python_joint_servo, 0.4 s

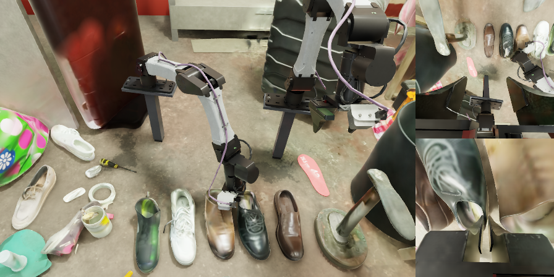R joints 54 165 100 -4 8 59, 295 133 67, 33 21 -92, -7 -97 -24, 9. L joints 11 86 83 -63 0 0, 310 344 502, 39 8 -92, 20 -98 0, 87. Camera 866 121 1019, -66 -12 -74, -19 98 0
right.servo_j([0.941, 2.883, 1.753, -0.067, 0.148, 1.024])
right.gripper.move(0.009)
left.servo_j([0.196, 1.507, 1.449, -1.104, -0.003, 0.003])
left.gripper.move(0.087)

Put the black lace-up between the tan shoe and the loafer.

right.servo_j([0.947, 2.909, 1.780, -0.054, 0.149, 1.029])
right.gripper.move(0.034)
